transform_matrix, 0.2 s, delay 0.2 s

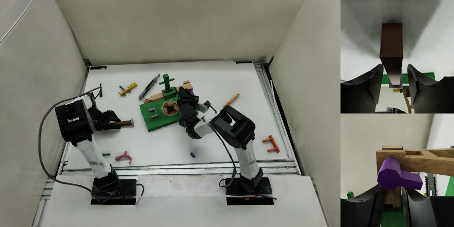R 441 -22 169, 99 -16 2, 1 -3 -100, 24. L 332 337 22, 3 -32 -95, 99 11 -1, 39. Camera -191 23 964, 53 2 -85, -1 -100 -3
right matrix: -0.158 0.013 0.987 0.441 -0.987 -0.026 -0.157 -0.022 0.024 -1.000 0.017 0.169; gripper: 0.024
left matrix: -0.109 0.994 0.030 0.332 0.942 0.113 -0.316 0.337 -0.317 -0.006 -0.948 0.022; gripper: 0.039

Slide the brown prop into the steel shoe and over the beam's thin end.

right matrix: -0.157 0.013 0.988 0.441 -0.987 -0.026 -0.156 -0.022 0.024 -1.000 0.017 0.169; gripper: 0.000
left matrix: -0.109 0.994 0.033 0.333 0.942 0.114 -0.316 0.336 -0.318 -0.003 -0.948 0.022; gripper: 0.033
